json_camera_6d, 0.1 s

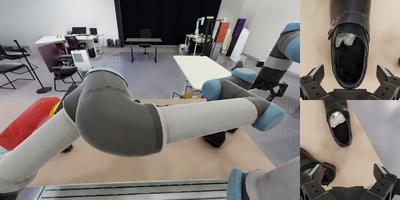R 496 -6 564, -1 81 58, 88 28 -38, 85. L 348 138 613, -1 81 59, 82 -33 47, 85. Camera 573, 1 -81 -59
{"right": {"position": [0.496, -0.006, 0.564], "rotation": [0.472, -0.510, 0.719, 0.882, 0.284, -0.377], "gripper": 0.085}, "left": {"position": [0.348, 0.138, 0.613], "rotation": [-0.572, -0.486, 0.660, 0.820, -0.328, 0.469], "gripper": 0.085}}

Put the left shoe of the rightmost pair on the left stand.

{"right": {"position": [0.496, -0.006, 0.564], "rotation": [0.472, -0.510, 0.720, 0.882, 0.283, -0.377], "gripper": 0.085}, "left": {"position": [0.346, 0.159, 0.628], "rotation": [-0.573, -0.487, 0.660, 0.820, -0.325, 0.471], "gripper": 0.085}}
